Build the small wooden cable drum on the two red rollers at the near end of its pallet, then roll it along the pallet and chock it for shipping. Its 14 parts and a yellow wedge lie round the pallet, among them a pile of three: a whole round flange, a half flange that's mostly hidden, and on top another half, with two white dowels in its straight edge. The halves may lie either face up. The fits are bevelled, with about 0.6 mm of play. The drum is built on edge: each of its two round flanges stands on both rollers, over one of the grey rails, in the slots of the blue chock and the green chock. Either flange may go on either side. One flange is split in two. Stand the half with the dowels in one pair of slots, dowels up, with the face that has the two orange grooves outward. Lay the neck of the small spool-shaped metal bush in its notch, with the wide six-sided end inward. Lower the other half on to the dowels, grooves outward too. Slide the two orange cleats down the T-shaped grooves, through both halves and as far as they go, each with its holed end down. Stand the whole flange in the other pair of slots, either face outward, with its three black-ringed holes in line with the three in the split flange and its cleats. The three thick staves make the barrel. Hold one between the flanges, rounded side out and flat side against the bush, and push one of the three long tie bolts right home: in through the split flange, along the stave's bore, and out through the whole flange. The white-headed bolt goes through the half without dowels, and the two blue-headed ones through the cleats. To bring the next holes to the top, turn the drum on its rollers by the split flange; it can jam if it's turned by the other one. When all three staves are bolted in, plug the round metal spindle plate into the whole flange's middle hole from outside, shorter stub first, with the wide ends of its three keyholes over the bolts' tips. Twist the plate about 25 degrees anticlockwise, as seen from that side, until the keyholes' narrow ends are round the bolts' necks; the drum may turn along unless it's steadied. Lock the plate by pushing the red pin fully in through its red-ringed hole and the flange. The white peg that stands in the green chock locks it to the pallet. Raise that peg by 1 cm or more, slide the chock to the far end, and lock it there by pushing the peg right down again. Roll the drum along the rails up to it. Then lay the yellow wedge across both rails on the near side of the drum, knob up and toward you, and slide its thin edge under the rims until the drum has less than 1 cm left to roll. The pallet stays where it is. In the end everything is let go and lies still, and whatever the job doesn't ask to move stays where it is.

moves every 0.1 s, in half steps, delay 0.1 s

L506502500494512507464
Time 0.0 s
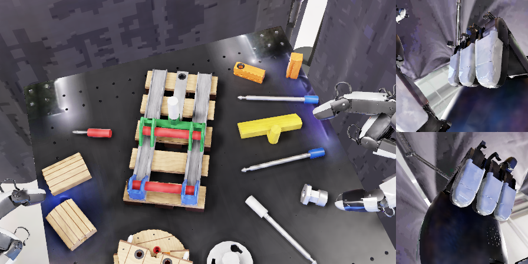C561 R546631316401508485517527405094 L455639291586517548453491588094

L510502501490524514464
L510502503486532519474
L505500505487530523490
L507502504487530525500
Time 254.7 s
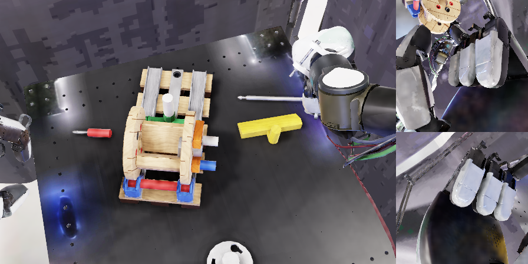C561 R552668362482598500494499400025 L448626308562576519504473596026

R498514499502500501494
R498512499
R500510500501498498478
R501510498498498499478
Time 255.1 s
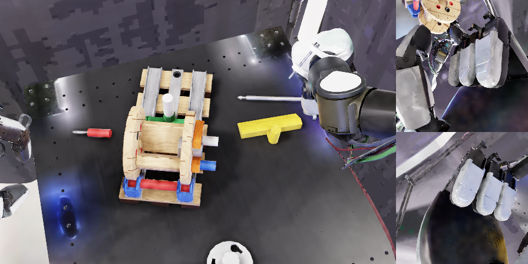C561 R552669362481598502494500400015 L448626308562576519504473596026

R501506498498498499487
R502504499498500499493
R501504496498500499493
R501504496500500500493
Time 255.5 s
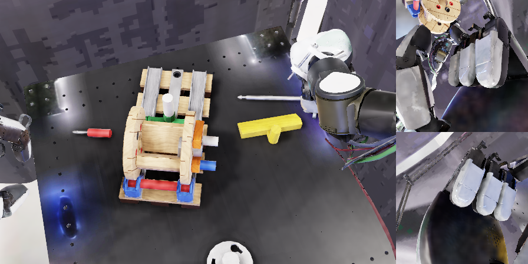C561 R552669363481598501494500400011 L448626308562576519504473596026

R501504496
R502504499
R502502499
R501502498
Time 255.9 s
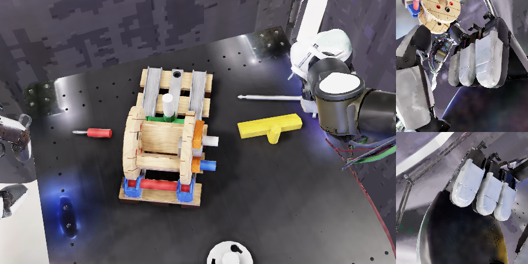C561 R552669363481598502494501400011 L448626308562576519504473596026

R501502498
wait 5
R494484476489502501493 L504508493501508504538
R489466451481502503493 L506516485502518509538
R477452440477504508493 L507522481502524509530
R480456467490504508493 L505516489500516506518
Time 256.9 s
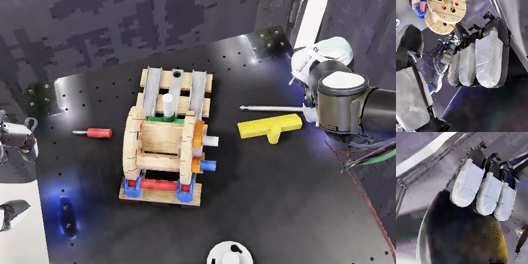C561 R551667353482598489494488401011 L448628305561578514514473595052

R483454470490504506493 L507518489500516506511
R486450459484504504493 L508520486500520508508
R479444449479504507493 L507526481499522510506
R481456470488504507493 L505518489500514506505
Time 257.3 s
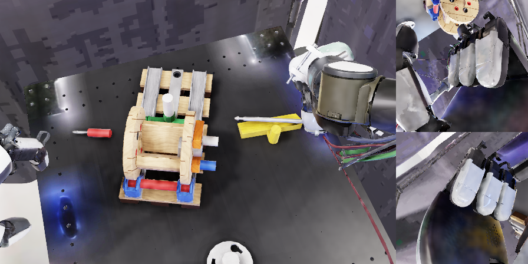C561 R548660344480595477493476403011 L449631302558581507526474593059

R484458469488504507493 L508518488500516506505
R485452458484504504493 L508520486502520509505
R481446449482504505493 L509526482501522511500
R482460468488502505493 L508518488500516506500
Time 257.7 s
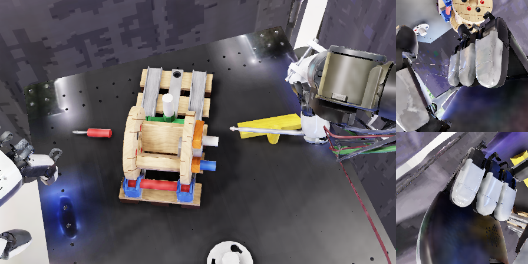C561 R546653335478591466492464407011 L451635300554584501538475589059

R484460467488502505493 L506518487500516506500
R485454458484504504493 L506520485500518508500
R481446447480504505493 L509524482500522508500
R482460466488502505493 L508518488500516506500
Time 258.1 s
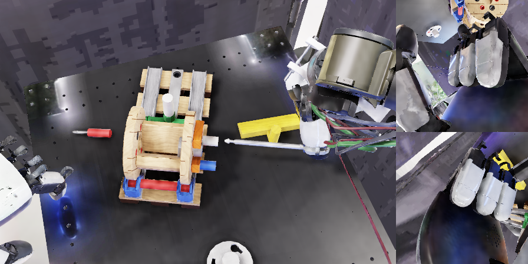C561 R543647325476586455491452413011 L452638297549587495550477584060

R490476491 L509524484500520508500
R498486508 L511530476501528513500
R499490510 L514538471502536515500
R499490510 L516538471501536513500
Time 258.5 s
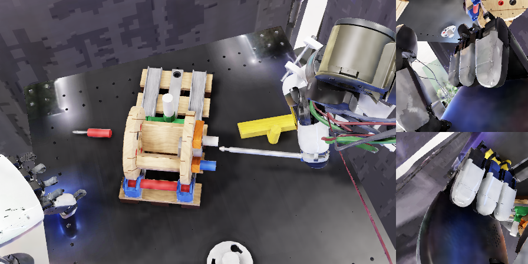C561 R542645323475584452491449414011 L453643292541591488565480574060

R499490510 L514538471501536513500
R499490510 L514538471500536515500
R500492508 L517538469500536515500
R498494506 L516538471500536515500
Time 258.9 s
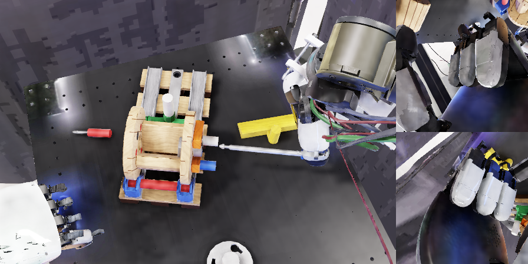C561 R542644323474585454491450414011 L456650286528594480582488556060

L516534473501532513500
L515530477501528511500
L514524481500522508500
L511514489501514504500
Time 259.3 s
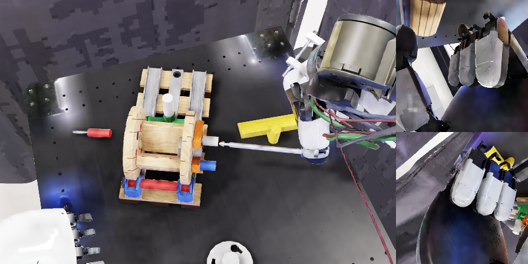C561 R542644324474585454491450414011 L457656282516596476591495540060

L511512491501512502500
L509510490499512502500
L507512489499512504500
L507512491501512504500
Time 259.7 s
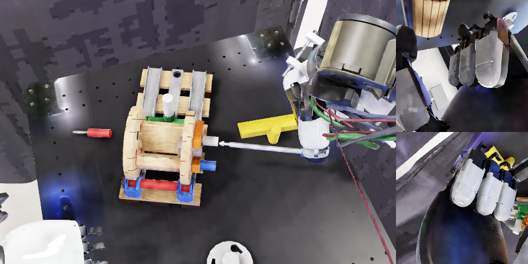C561 R542644324474585454491450414011 L458658280512596476594497533060

L507512491501512504500
L509512490501512504500
L508508492499510502500
L505504497
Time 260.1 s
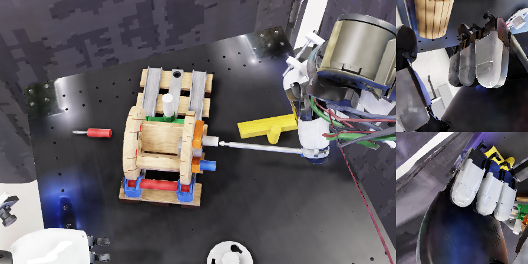C561 R542644324474585454491451414011 L459660278507597475596500527060

L504502501
hold
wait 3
L498512499500498500500
L498524501
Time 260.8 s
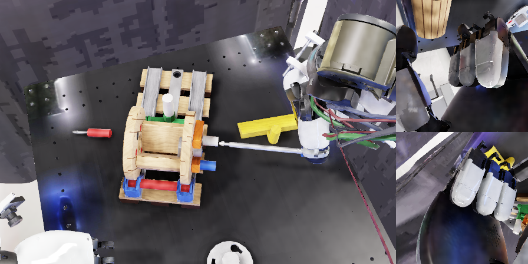C561 R542644324474585454491451414011 L460661278508597476597499526060

L498526499
L500522500
L500518500
L500518500
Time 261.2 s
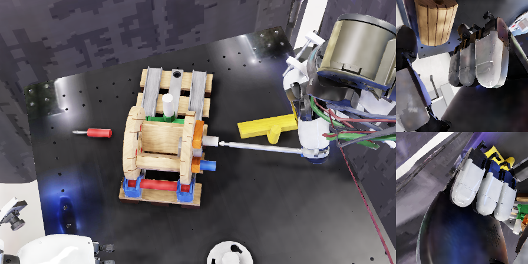C561 R542644324474585454491451414011 L459665278508597475597499526060

L500514500
L502514501499498502493
L502514501499498502493
L500512500
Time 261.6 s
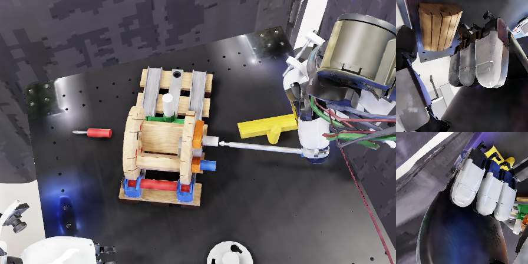C561 R542644324474585454491451414011 L459667278507597475596500527059

L502508499500500500460
L502508499500500500460
L502506499500500500460
L504506499500502500460
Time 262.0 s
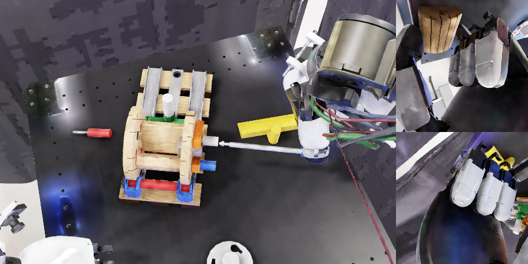C561 R542644324474585454491451414011 L458667278508597475596499528045

L504506499500502500460
L505506497500502500460
L504506499
L504506499
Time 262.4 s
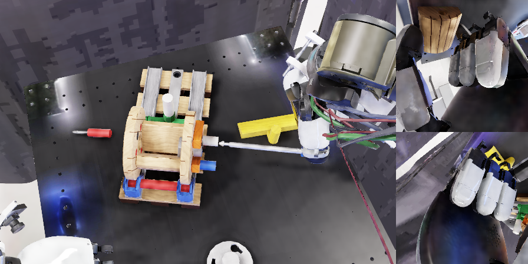C561 R542644324474585454491451414011 L458667278508597475596499527045

L504504499
L504504499
L504504499
L504504499
L504504499
L504504499
L504504499
L504504499
L504504499
L504504499
L504504499
L507464506508488500490
L511424513519476499490
L513400520524468496490
L499396525523464498490
L496408528521464498490
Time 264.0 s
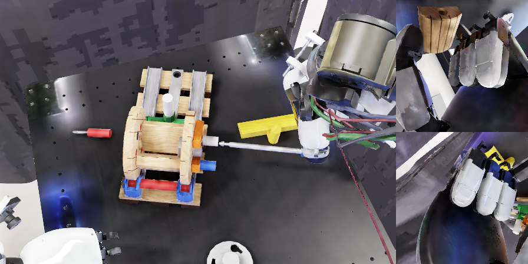C561 R542644324474585454491451414011 L463654282511599489591494542045

L504414530522464496490
L509420534521464493490
L513426537519464491490
L517434544516464488490
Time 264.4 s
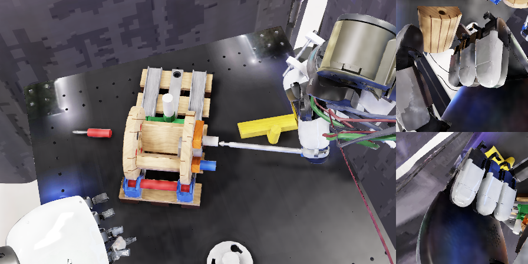C561 R542644324474585454491451414011 L466641289516599505579484560045

L522438550514464487490
L526446555510466486490
L532454557507468483490
L524470542506478487490
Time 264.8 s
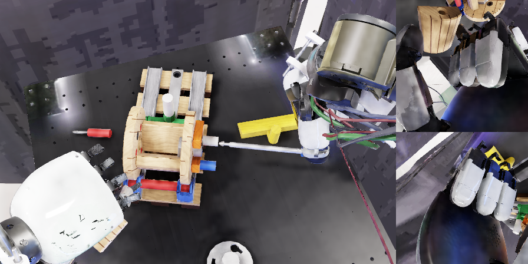C561 R542644324474585454491451414011 L470631299520597517561474575045

L529478543499480487490
L531480554496476484490
L526478555501480490490
L533486553493478488490
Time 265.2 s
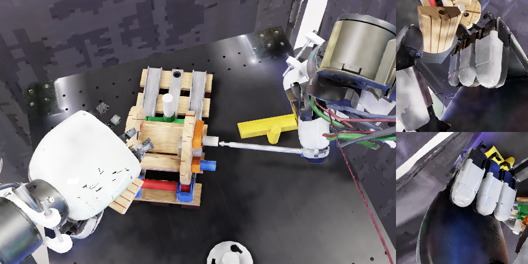C561 R542644324474585454491451414011 L475628308524595519549471582045

L535490560489474487490
L532492550491480489490
L534496551488482492490
L532500550485478494490
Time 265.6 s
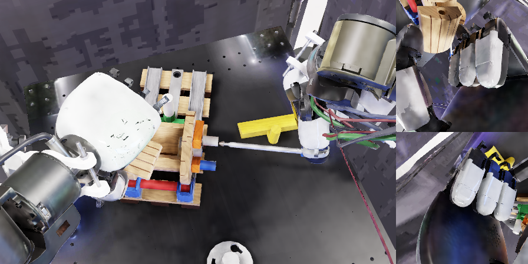C561 R542644324474585454491451414011 L480627318526595516535475591045

L527500539486482492490
L524500534487486496490
L521500531483482495490
L515500529485482496490
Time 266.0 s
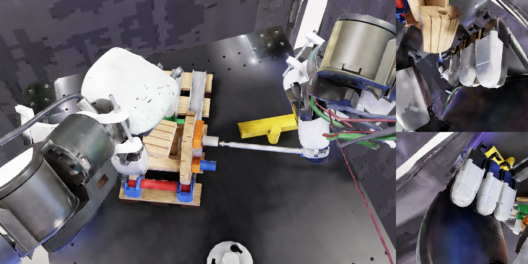C561 R542644324474585454491451414011 L484629325526596508521486597045

L518500524484484498490
L515502521484484498490
L513500520484484498490
L507498512490488497490
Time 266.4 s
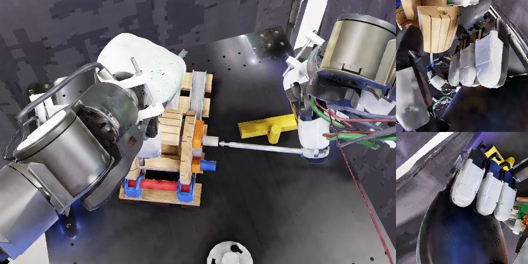C561 R542644324474585454491451414011 L487630328525597500511497599045

L504502507497494497490
L499508504
L495512505
L493510504
